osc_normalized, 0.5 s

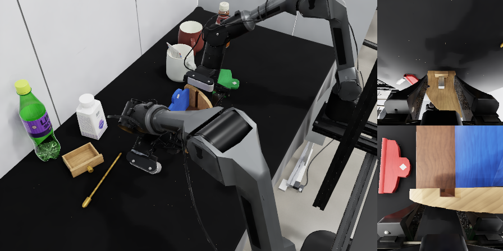R 357 -101 20, 0 41 -91, 100 0 0, 61. L 355 95 50, 0 -49 -87, 100 -1 0, 56. Camera -2 635 787, 33 -61 -72, -88 -48 0

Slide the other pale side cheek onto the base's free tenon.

[0.000, 0.000, 0.000, 0.000, 0.000, 0.000, -0.20, 0.007, -0.002, -0.008, 0.000, 0.000, 0.000, -0.12]
